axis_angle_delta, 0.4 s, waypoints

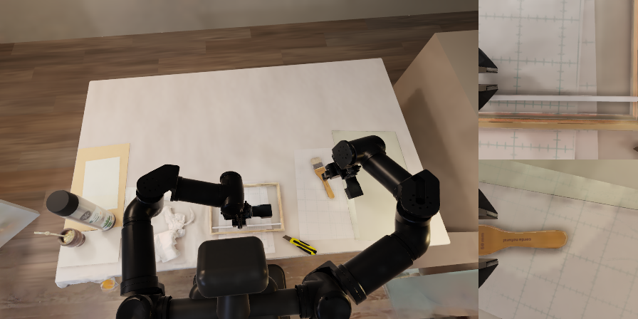R 429 -429 89, 8 1 -100, -20 98 -1, 43. L 285 -38 23, 0 -9 -100, -100 2 0, 13. Camera 63 -27 1184, 40 -2 -92, -8 -100 -1

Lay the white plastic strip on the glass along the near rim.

right position: 0.0 0.0 0.0; gripper: 4.4
left position: -2.5 0.1 0.1; rotation: 0.86 -0.34 -0.38 0.2; gripper: 1.2
